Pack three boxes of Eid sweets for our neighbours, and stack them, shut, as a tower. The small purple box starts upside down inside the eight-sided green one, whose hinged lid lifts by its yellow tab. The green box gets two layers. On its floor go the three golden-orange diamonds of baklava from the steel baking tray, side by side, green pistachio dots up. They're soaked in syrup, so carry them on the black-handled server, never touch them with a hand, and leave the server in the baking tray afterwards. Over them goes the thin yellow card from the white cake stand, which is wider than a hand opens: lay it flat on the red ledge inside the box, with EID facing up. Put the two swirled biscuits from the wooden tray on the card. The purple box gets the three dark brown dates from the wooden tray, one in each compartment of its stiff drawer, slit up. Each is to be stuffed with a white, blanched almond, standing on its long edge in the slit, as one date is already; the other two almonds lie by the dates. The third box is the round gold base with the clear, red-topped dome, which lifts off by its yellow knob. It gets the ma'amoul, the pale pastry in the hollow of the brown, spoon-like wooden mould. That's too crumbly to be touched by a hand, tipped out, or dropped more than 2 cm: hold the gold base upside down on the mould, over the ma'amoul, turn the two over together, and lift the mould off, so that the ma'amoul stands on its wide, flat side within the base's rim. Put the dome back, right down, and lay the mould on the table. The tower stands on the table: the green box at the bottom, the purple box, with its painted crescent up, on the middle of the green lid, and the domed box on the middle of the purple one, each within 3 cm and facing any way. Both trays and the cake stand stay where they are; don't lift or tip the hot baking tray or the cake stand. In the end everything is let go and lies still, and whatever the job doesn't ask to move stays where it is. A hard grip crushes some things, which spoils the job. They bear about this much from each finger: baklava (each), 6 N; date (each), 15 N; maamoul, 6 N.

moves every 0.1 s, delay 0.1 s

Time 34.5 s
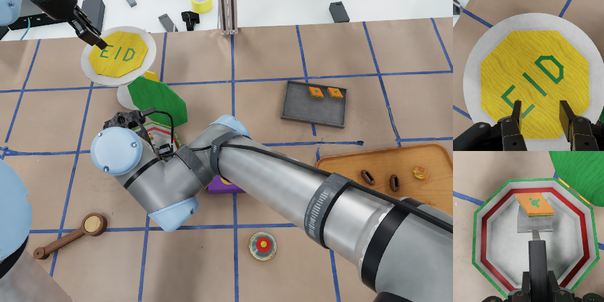C566 R441677321487595530592500540019 L411641390522597513553500415040

R496520510477500490490
R496518511480500491490
R495511512482500492490
R494505513485500493490
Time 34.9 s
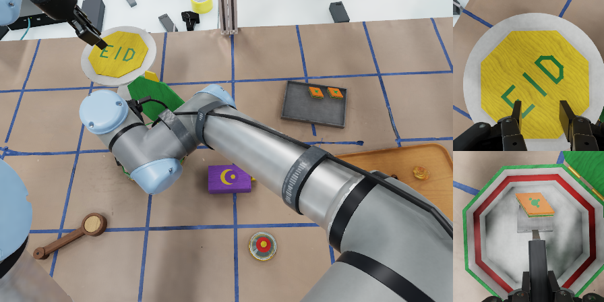C566 R440681324496599511592500540019 L411641390522597513553500415040

R494500514486500494490
R494497514487500494490
R495497511490500496490
R497498507493500497490
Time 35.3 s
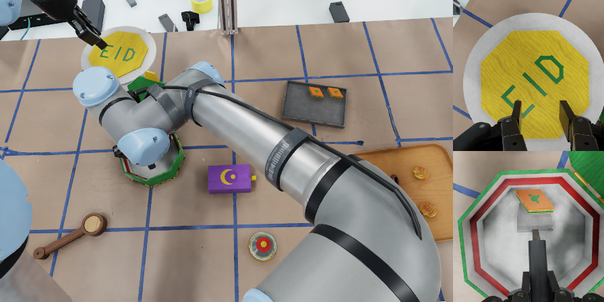C566 R438681328502600498592500540019 L411641390522597513553500415040

R499496502492500497490
R501495498491500496490
R503493495488500495490
R503491493486500494490
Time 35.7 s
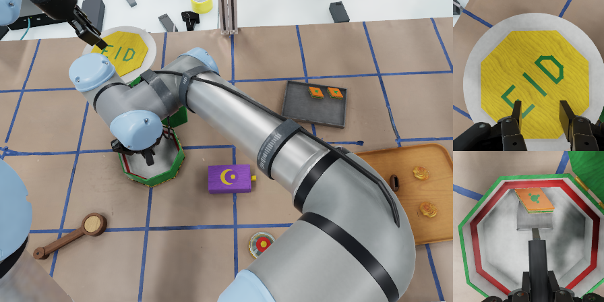C566 R438681328504600492592500540019 L411641390522597513553500415040

R504490492485500493490
R504490491485500493490
R503492493489500495490
R502495495492500497490
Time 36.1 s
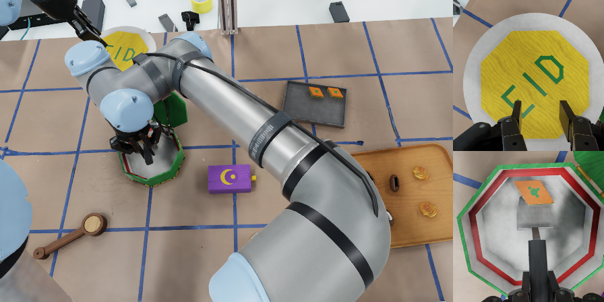C566 R438678327509598480592499540019 L411641390522597513553500415040

R501497497496500498490
R501498498
hold
hold
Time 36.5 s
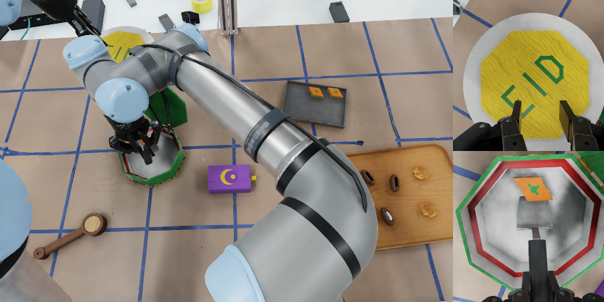C566 R439677326511596475592499540019 L411641390522597513553500415040

hold
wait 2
R500491499
R501481498
R504463492507500503490
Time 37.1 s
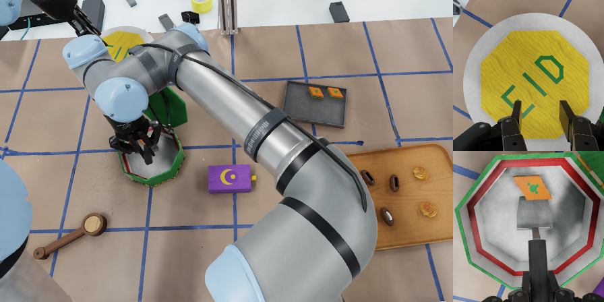C566 R439677325512596475592499540019 L411641390522597513553500415040

R507446487513500506490
R529447485518503507490
R551454485520506507490
R574469488518510506490
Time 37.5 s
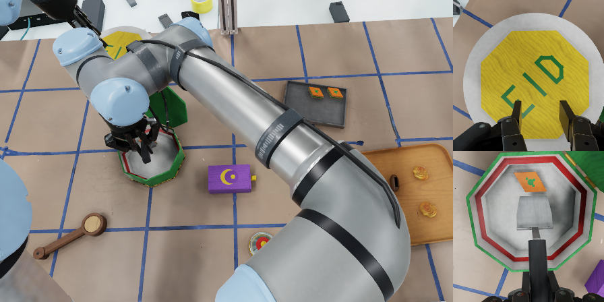C566 R441667323508598483592499539019 L411641390522597513553500415040

R590483491516513504490
R600493494514515503490
R605499496512515502490
R607503500511516502490
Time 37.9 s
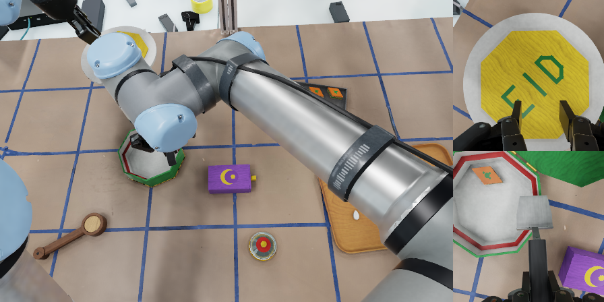C566 R464662321503600498596497528019 L411641390522597513553500415040

R608506504511516502490
R607509510511516502490
R606512515511516501490
R604515522511516501490
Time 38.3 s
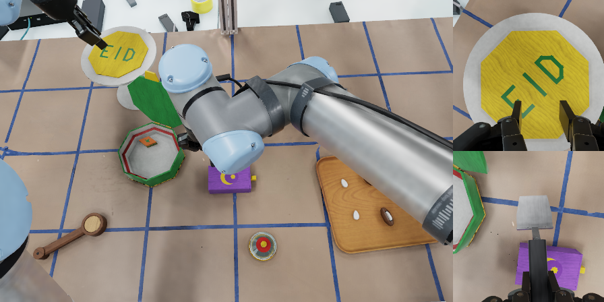C566 R486663322502600505598497517019 L411641390522597513553500415040

R602518528511516501490
R599521535511516501490
R596523540511516501490
R594525546511515501490
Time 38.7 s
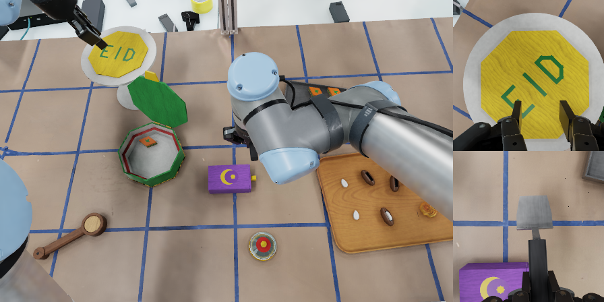C566 R511668329503599513600497503019 L411641390522597513553500415040

R592526549511515501490
R590527552510515501490
R589528553510515501490
R580527548509514501490
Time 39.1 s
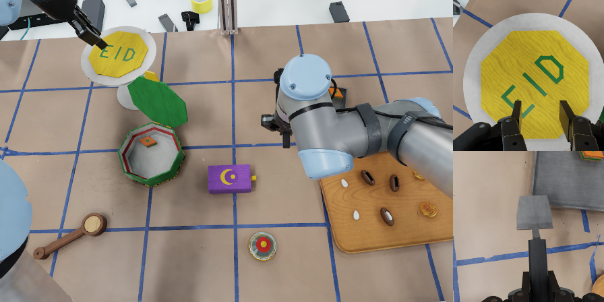C566 R533674341504597522600498490019 L411641390522597513553500415040

R571524542508512501490
R550517530506508501490
R532511519504505500490
R518506510502503500490
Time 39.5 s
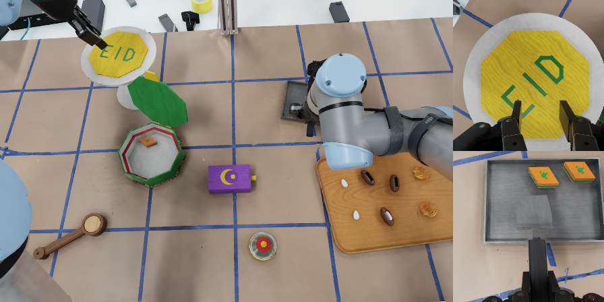C566 R550679351506596528598500480019 L411641390522597513553500415040

R509503505
R504502502
R502501501
hold
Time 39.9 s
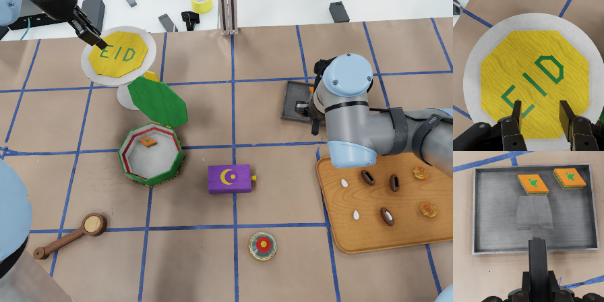C566 R553681353507596529598500478019 L411641390522597513553500415040

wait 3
R500509501497500501490
R501519504495500502490
R501526506494500502490
R502530508494500502490
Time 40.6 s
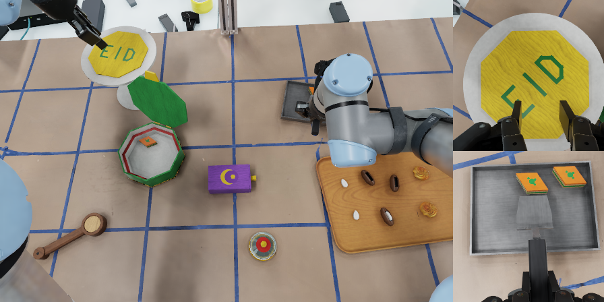C566 R553683353506596527598500478019 L411641390522597513553500415040

R502526508496500501490
R501522507
R502515510
R502509513
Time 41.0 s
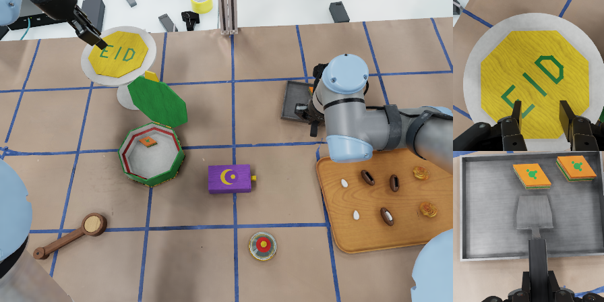C566 R554689355505597523598500478019 L411641390522597513553500415040

R503504516
R503502517
R503501518
R503500518
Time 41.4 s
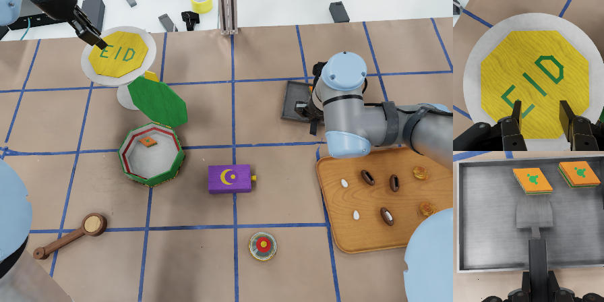C566 R554691358505597523598500478019 L411641390522597513553500415040

R503500519
R504500519
R504500519
R504500519
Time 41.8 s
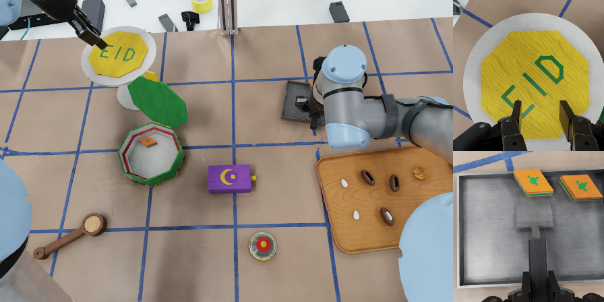C566 R555691362505597523598500478019 L411641390522597513553500415040

R503500516
R502499513
R501499509
R501499505
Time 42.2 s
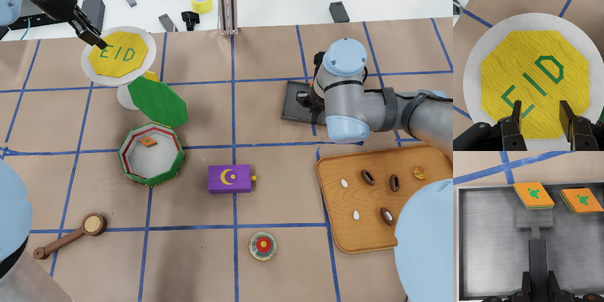C566 R556691366505597523598500478019 L411641390522597513553500415040

R500499503
hold
hold
hold
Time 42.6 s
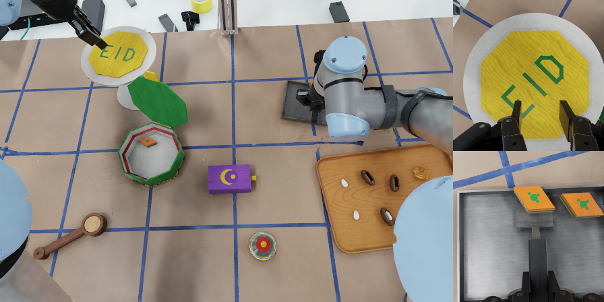C566 R556691367505597523598500478019 L411641390522597513553500415040

hold
R499492496506500499490
R498484492512500498490
R495469486514499497490
R492455482515499497490
R475455474512496498490
